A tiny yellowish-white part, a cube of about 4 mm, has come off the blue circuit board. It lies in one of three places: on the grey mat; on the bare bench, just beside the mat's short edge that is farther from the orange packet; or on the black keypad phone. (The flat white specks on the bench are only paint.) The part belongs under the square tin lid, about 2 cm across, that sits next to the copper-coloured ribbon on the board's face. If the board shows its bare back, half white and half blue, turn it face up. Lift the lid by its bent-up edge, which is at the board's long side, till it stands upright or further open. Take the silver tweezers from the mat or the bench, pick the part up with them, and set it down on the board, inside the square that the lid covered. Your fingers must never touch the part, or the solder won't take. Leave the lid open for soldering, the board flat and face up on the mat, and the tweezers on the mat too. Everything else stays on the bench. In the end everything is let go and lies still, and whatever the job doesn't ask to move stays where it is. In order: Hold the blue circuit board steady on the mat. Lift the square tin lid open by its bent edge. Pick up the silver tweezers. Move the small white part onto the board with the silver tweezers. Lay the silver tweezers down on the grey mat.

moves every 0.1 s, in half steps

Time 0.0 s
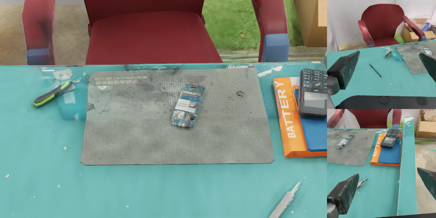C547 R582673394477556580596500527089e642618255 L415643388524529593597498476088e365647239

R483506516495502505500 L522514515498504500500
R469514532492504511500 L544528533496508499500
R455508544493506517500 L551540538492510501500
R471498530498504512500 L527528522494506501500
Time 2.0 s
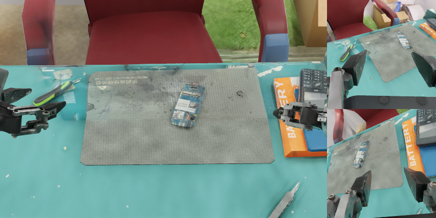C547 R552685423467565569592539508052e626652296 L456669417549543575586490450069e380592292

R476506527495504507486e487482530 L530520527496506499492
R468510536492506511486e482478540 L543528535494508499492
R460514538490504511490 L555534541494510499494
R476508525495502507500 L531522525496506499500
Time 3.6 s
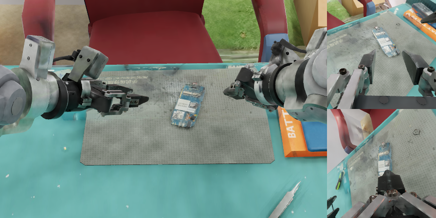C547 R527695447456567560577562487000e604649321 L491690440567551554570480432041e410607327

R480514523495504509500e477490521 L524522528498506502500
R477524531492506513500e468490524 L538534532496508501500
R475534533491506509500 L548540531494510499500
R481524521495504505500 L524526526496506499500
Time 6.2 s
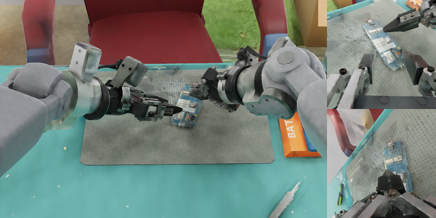C547 R513711461451566556569569478000e582648333 L506708450570554546565477428041e430630336

R494522513 L524510491
R499522506 L524512491
R503530492 L515514494
R505540482 L509516495
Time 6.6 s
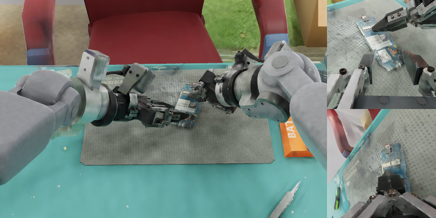C547 R512714463451566557568570478000e579649334 L509711449571554546565476428041e431632336

R502532484e513500496 L503512496
R502522488e508492501 L501510496
R504522488499496496500 L501508492
R503522490 L500508488
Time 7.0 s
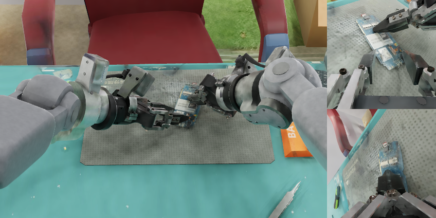C547 R512714462450565558567571479000e581648334 L509712448571553546565477427041e431632336

R503522490 L502506484
R503520490 L505506482e481502495
R503520490 L509500483e484502496
R503522490 L512496486
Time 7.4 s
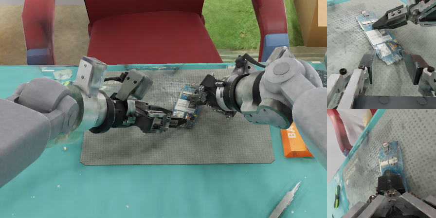C547 R512714462450565558567571479000e581648334 L508712447570554546565477428041e428632335

R503522490 L514492490
R503520490 L516488490
R503520490 L518484491
R503522490 L520480491
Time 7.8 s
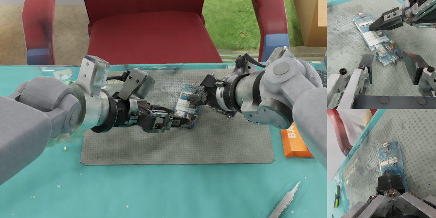C547 R512714462450565558567571479000e581648334 L509710446570554546565477428041e427630335

R503522492e500494502 L528482490
R503522492e500492502 L534484489
R505522491497500493500 L536492487
R503520490 L538500488
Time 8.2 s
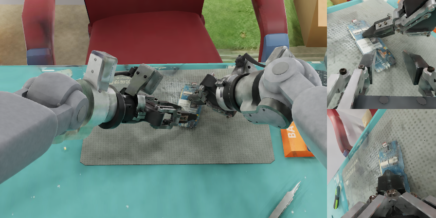C547 R512714462450565558568571479000e581646334 L512708446570554547566477428041e427628335

R503520490 L529504496
R503522490 L518504505
R503522490 L499496508
R503520490 L489490508
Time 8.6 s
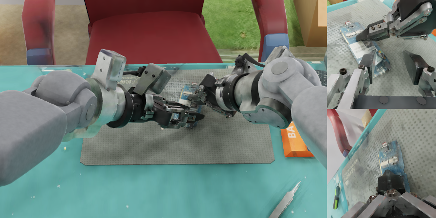C547 R512714462451565558568570479000e581646334 L516708446571554545565476427041e430629336

R503520490 L491488505e490506497
R503522490 L491486505e488504496
R503522490 L493484505
R503520490 L494488501
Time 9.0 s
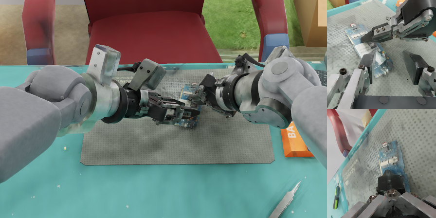C547 R512714462451565558568570479000e581646334 L514706447571554546565476428041e428630335

R503520490 L498490502
R503520490 L502494500
R503522490 L504498499
R503522490 L502498498
R503520490 L505498497
R503520490 L505498497
